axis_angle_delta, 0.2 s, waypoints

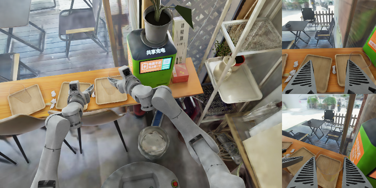R 676 25 259, 76 31 -56, 38 -93 -1, 88. L 675 225 190, 78 0 -62, -1 -100 -1, 107. Camera 47 7 1182, 47 -8 -88, -17 -99 0

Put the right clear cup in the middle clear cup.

right position: 2.7 2.8 0.6; rotation: 0.04 -0.75 -0.66 0.7; gripper: 8.7
left position: -0.2 5.6 0.2; rotation: -0.07 -0.17 0.98 5.7; gripper: 10.8
